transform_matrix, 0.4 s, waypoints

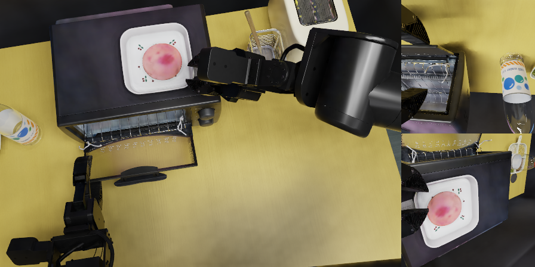R 460 11 254, 44 55 -71, 90 -32 31, 25. L 331 265 137, 83 -3 -56, 56 -2 83, 66. Camera 162 57 977, 24 -5 -97, -19 -98 0
right matrix: 0.053 0.896 0.441 0.460 0.769 -0.318 0.554 0.011 0.637 0.310 -0.706 0.254; gripper: 0.025
left matrix: 0.036 0.563 0.825 0.331 0.999 -0.022 -0.028 0.265 0.002 0.826 -0.564 0.137; gripper: 0.066

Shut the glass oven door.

right matrix: 0.202 0.811 0.549 0.480 0.690 -0.516 0.508 -0.044 0.696 0.276 -0.663 0.254; gripper: 0.026
left matrix: 0.028 0.577 0.816 0.382 1.000 -0.021 -0.019 0.265 0.006 0.817 -0.577 0.187; gripper: 0.070
